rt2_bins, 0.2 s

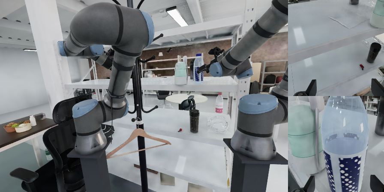R 480 -292 519, 77 46 -44, 50 -87 -5, 87. L 423 295 550, 58 -57 -59, -70 -71 0, 87. Camera -565 -1 588, 97 14 -21, 13 -99 -7

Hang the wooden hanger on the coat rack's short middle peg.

0 121 132 126 136 140 125 1 128 128 128 128 128 128 0
